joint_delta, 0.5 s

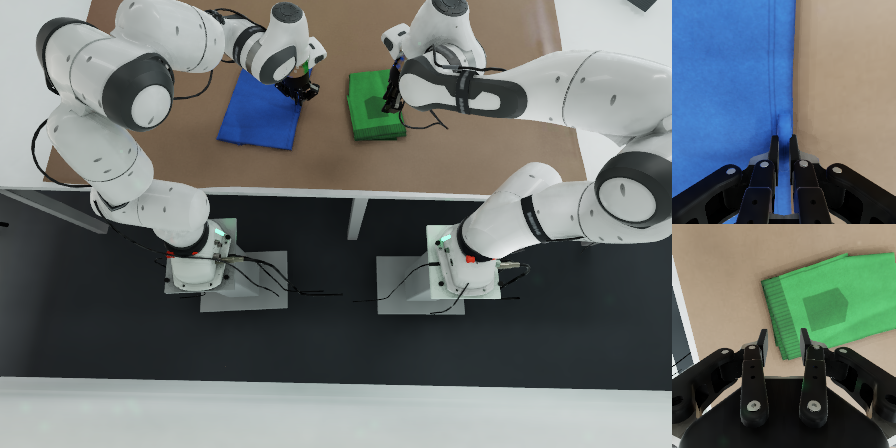R joints 46 -28 -11 -152 3 134 -48, 324 -141 164, 3 21 -98, 99 -12 0, 36. L joints -12 6 -28 -135 7 141 -31, 415 112 28, 0 1 -100, -18 -98 -1, 11. Camera -266 -4 1055, 27 -1 -96, 2 -100 1

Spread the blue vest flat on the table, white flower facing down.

R500500500500500500500501 L517434504494400460598489
